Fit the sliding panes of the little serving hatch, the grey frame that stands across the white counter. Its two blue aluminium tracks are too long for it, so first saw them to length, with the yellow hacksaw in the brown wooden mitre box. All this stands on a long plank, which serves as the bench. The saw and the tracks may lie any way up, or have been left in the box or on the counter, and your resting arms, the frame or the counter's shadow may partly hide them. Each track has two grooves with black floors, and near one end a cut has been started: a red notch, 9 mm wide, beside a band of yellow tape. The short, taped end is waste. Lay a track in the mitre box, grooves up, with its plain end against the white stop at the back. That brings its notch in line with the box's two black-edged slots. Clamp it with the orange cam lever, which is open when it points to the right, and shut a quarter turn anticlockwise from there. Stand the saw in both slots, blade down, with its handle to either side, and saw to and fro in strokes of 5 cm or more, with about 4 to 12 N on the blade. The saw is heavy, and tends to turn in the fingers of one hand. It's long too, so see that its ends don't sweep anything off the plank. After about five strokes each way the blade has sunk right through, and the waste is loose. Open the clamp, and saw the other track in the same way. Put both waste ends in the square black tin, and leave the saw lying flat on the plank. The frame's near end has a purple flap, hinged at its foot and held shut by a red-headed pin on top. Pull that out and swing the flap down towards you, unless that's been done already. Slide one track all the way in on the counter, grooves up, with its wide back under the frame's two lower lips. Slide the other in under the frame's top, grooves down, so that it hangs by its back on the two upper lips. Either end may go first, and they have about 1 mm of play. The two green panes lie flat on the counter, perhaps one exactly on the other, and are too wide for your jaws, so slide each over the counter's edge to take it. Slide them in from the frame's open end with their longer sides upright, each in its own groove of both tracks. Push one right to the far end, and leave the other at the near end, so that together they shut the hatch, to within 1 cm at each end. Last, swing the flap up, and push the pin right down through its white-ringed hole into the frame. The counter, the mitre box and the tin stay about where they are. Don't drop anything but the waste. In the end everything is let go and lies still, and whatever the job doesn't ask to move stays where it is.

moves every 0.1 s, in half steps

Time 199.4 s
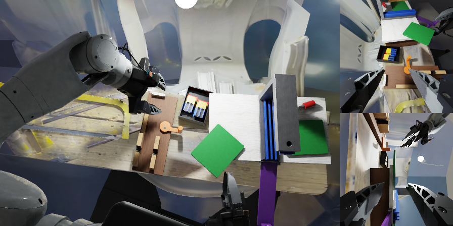C573 R542726277486498599501400498057e563655185 L497718324556582489481500402060e410639275

R495522476493500497500
R494522479493500497500
R492522481493502497500
R492520481493502497500
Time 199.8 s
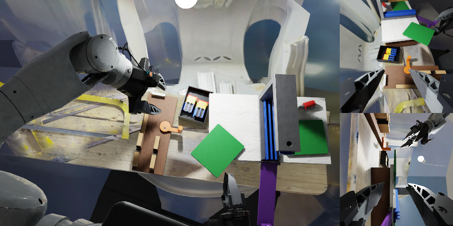C573 R542726276486498599500400498057e563655185 L497718324556582489481500402060e410639275

R492520479493500497500
R494520479493500497500
R494520479493500497500
R491520487493500497493
R491520494493500497493
R490514502
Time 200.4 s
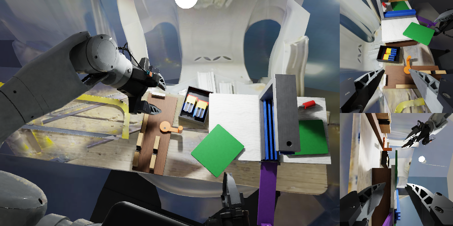C573 R542727277486498599500400498052e562655185 L497718324556582489481500402060e410639275

R491512498
R491514496496502499489
R489514498496502499489
R490512502496502499494
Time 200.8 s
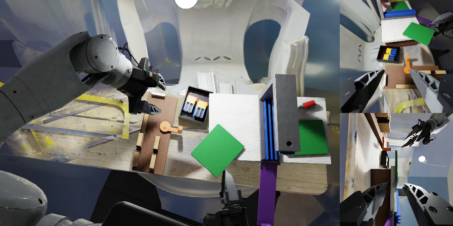C573 R541727279487498599500400498042e562656186 L497718324556582489481500402060e410639275

R492512502
R491512498
R493512493
R494512491
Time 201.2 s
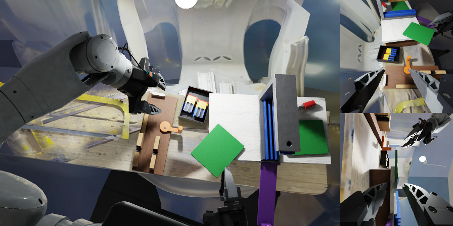C573 R541727280487498599500400498041e561656187 L497718324556582489481500402060e410639275

R494514489
R494514489
R494512489
R494512489
R494512489
R494514489
R493514487
R493512487
R494512489
R494512489
R493514487
R493514487
R493512495
R493512506494500499500
R492510512494498499500
R494510509494498499500
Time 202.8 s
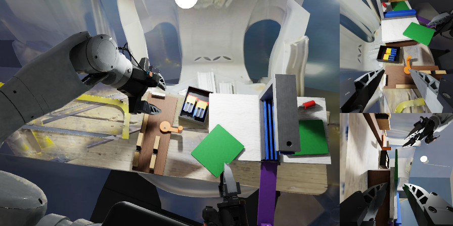C573 R540727283487500599500400500041e562656188 L497718324556582489481500402060e410639275

R496512499494500499460
R494510493496500499460
R494512489496500499475
R495514487496500499494
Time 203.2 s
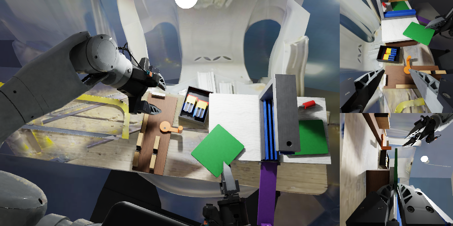C573 R540727285487500599500400500006e562656188 L497718324556582489481500402060e410639275

R493514487
R494514489
R494512489
R494512489
R494512489
R493514487
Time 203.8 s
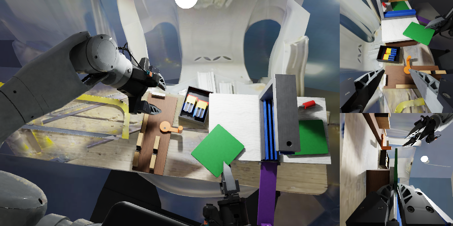C573 R540727285487500599500400500006e563656187 L497718324556582489481500402060e410639275

R493514487
R497486466494502501496
R498462441495502503496
R512464438491506518495
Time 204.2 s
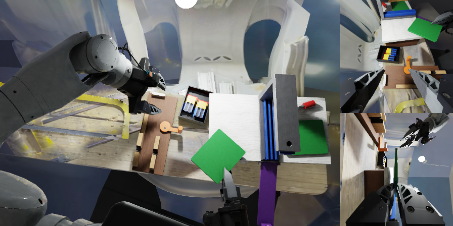C573 R541722279488502599503400502006e566652180 L497718324556582489481500402060e410639275

R527480454488512531496
R528484466488514533496
R524490468486514531496
R519490472486512531496
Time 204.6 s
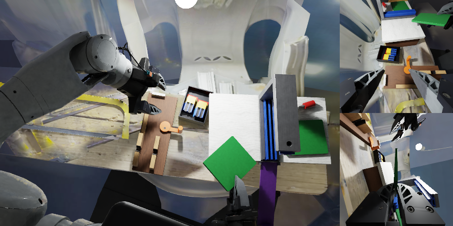C573 R546717273496507600528404508006e570646172 L497718324556582489481500402060e410639275

R517490472486512533495
R515492472486514533495
R513494473486514531495
R511494473486512531495
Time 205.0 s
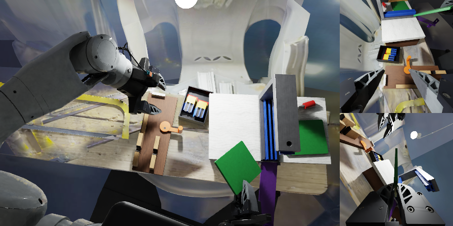C573 R550714270503515599551415511006e572641166 L497718324556582489481500402060e410639275

R511494475486512533495
R511496475486512533496
R509498476486512533495
R511500475486512531495
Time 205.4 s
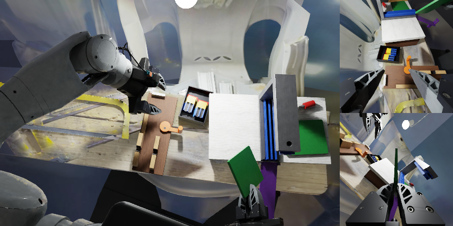C573 R553712267507524597572432512006e575635161 L497718324556582489481500402060e410639275

R511498475486512531495
R512500477485512534495
R514500477485512534495
R516500476486512531495
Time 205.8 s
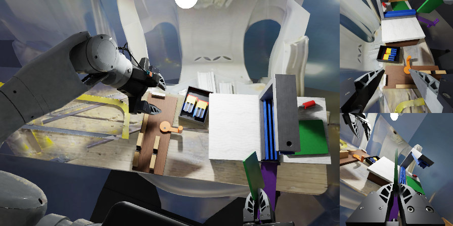C573 R557710264508534594588453509006e579629159 L497718324556582489481500402060e410639275

R516502476486512531495
R519504476486512533495
R523504475486512533495
R524506477486510530495
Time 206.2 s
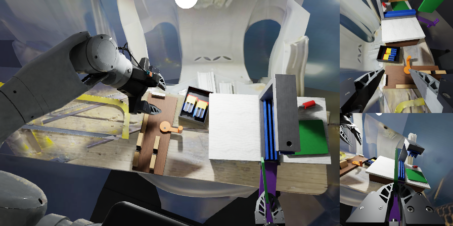C573 R562709261508543590597476503006e584623158 L497718324556582489481500402060e410639275

R520508479487508525495
R516508480490508518495
R514508481491506514495
R511508483493504514495
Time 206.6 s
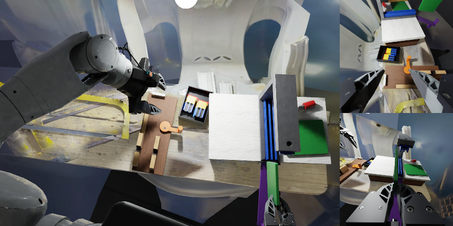C573 R566709260506548587599490498006e588618158 L497718324556582489481500402060e410639275

R509508486492502510495
R507510484492502510495
R507510484494504509495
R509510484494504509495
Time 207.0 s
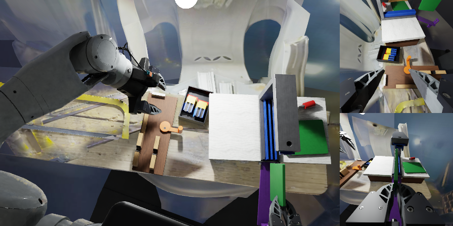C573 R568709259505550586600497496006e591615159 L497718324556582489481500402060e410639275

R505510485493502507495
R501510487495500503495
R498510488
R496510489
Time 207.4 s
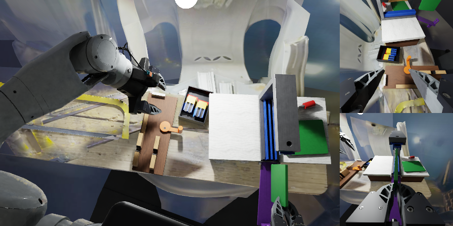C573 R569709258504551586600499495006e592614159 L497718324556582489481500402060e410639275

R496510489
R496510489
R498510488
R498510488
R498510490
R498508492
R498508492
R498508492
R498508492
R498508492
R498506492
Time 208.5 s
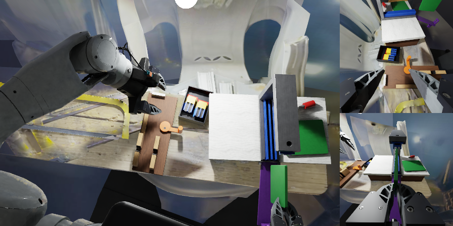C573 R568709258504552585600499495006e592614159 L497718324556582489481500402060e410639275

R499506494
R499504496
hold
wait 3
R499504506
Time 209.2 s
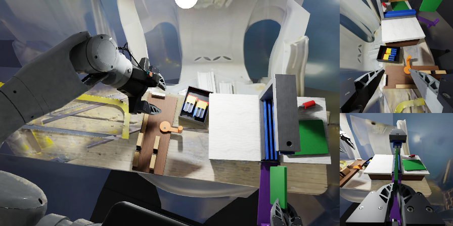C573 R568710257504553585600499496006e592615159 L497718324556582489481500402060e410639275

R499504515
R498502521
R498502521504500501495
R500500518
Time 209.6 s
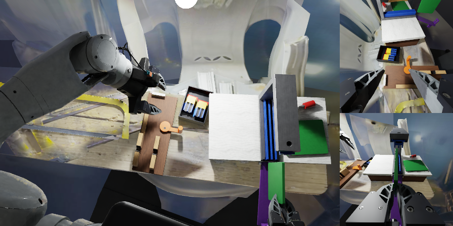C573 R568711260504552585600500496006e591617160 L497718324556582489481500402060e410639275

R501498516
R500498512
R502498508
R503498505
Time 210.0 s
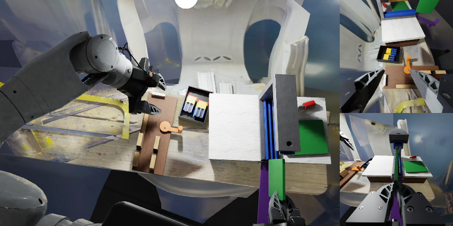C573 R568711262504552585600500496006e590618160 L497718324556582489481500402060e410639275

R501498504
R499498504
R499498504
R497498505
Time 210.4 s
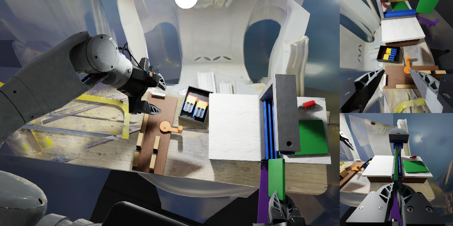C573 R568711262504552585600500496006e590618160 L497718324556582489481500402060e410639275

R499498504
R501498506
R502498508
R502498510
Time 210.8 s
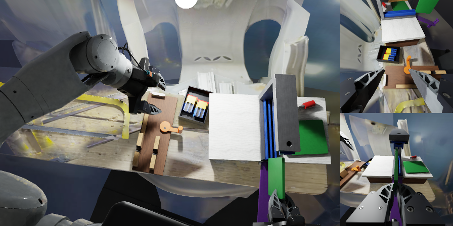C573 R568711263504552585600500496006e590618160 L497718324556582489481500402060e410639275

R502498508
R501498504
hold
hold
R499500504498500500495
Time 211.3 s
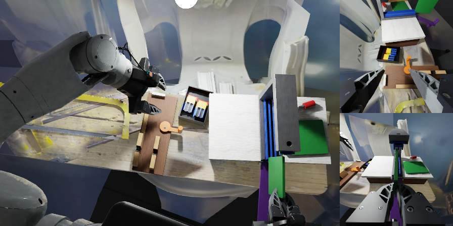C573 R568711263504552585600500496006e590619160 L497718324556582489481500402060e410639275

R499500504496500501495
R500494508494500499495
R502492508490500500495
R502492508492500500495
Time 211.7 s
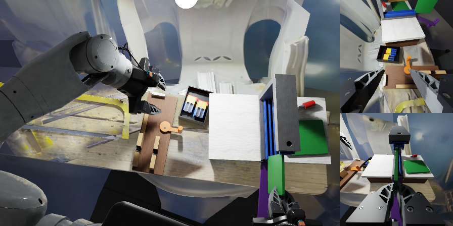C573 R568710265503557582600500496006e592618161 L497718324556582489481500402060e410639275

R502494508494500499495
R503496505
R505498505
R503498504
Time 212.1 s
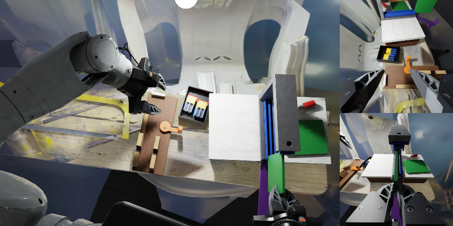C573 R568710265503559581600500496006e592618162 L497718324556582489481500402060e410639275

R501498504
R499498504
hold
R501498504498500500495
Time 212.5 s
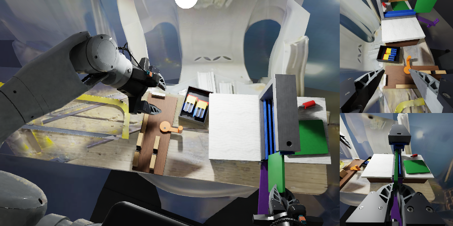C573 R568710266504559581600500496006e592618162 L497718324556582489481500402060e410639275

R502496508494500499495
R501496506
R503498504
R502498500
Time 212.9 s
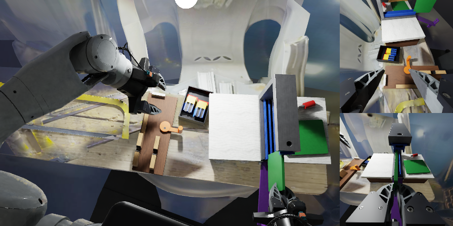C573 R568709266504561579600500496006e593618162 L497718324556582489481500402060e410639275

R502498500
hold
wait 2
R500498512498500500495
R500496520494500501495
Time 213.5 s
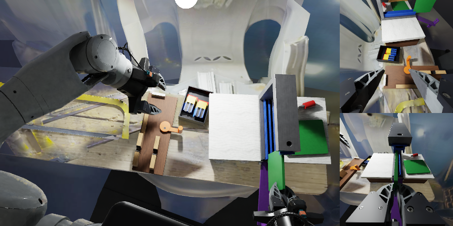C573 R568709267504562578600500496006e593618163 L497718324556582489481500402060e410639275

R502494528494500501495
R503494534496500501495
R502496540
R501498545
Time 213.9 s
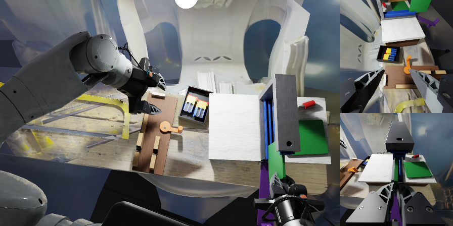C573 R568709274503565576600500496006e593622165 L497718324556582489481500402060e410639275

R501498545
R501498547
R500498529502500500514
R500498512502500500513
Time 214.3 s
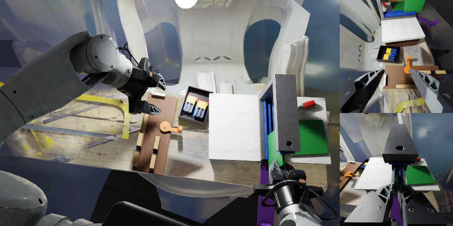C573 R569708280503564577600500496012e591627167 L497718324556582489481500402060e410639275

R498502502500500500510
hold
hold
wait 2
R500500490514500499500
